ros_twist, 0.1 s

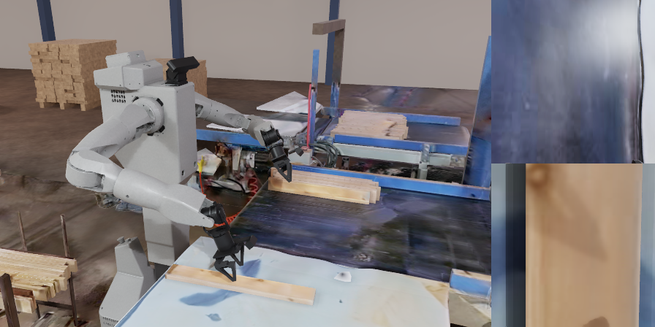R 577 -531 53, 38 4 -92, 8 -100 -2, 89. L 606 11 182, 53 -49 -70, -1 -82 57, 54. Head -10 43. Camera 1023 -1671 877, -32 88 -34, 94 34 0

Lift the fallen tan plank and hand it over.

right_twist: {linear: {x: -0.041, y: -0.006, z: -0.063}, angular: {x: -0.02, y: 0.12, z: 0.02}}
right_gripper: {position: 0.090}
left_twist: {linear: {x: -0.002, y: -0.002, z: -0.003}, angular: {x: 0.00, y: 0.00, z: 0.00}}
left_gripper: {position: 0.054}
head: {pan: 0.00, tilt: 0.00}
